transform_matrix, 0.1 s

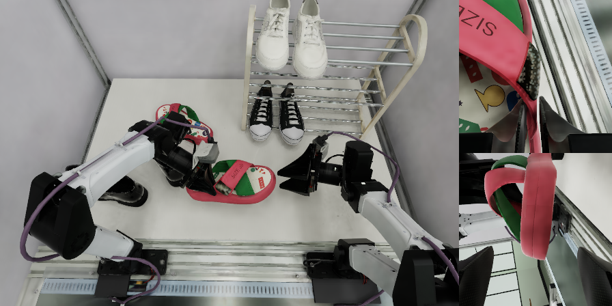R 203 -129 186, 29 93 -22, -4 -22 -97, 73. L 168 66 183, -35 -84 -41, -93 27 25, 8. Camera -119 15 861, 51 1 -86, 2 -100 -1
right matrix: 0.957 -0.040 0.289 0.203 -0.290 -0.221 0.931 -0.129 0.027 -0.974 -0.223 0.186; gripper: 0.073
left matrix: 0.097 -0.930 -0.354 0.168 -0.472 0.270 -0.839 0.066 0.876 0.249 -0.413 0.183; gripper: 0.008

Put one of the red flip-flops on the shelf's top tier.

right matrix: 0.937 -0.125 0.325 0.200 -0.347 -0.252 0.903 -0.107 -0.031 -0.960 -0.279 0.177; gripper: 0.072
left matrix: 0.101 -0.930 -0.354 0.167 -0.479 0.267 -0.836 0.067 0.872 0.254 -0.418 0.181; gripper: 0.000
